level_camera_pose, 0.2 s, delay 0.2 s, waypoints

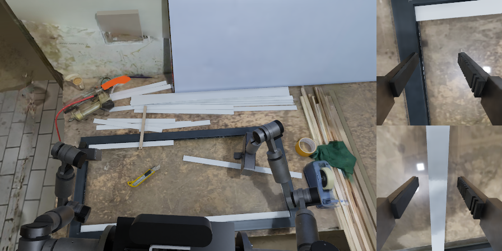R 251 1174 407, 0 100 1, 16 -1 99, 47. L -425 1125 422, -1 96 27, 100 2 -1, 47. Camera 1221, 0 89 46, 100 0 0
R563794352500600501516499599047 L394781355499596527600502499047

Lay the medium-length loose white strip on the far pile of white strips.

R562795352499600501516499599043 L394781355499596527600502499043
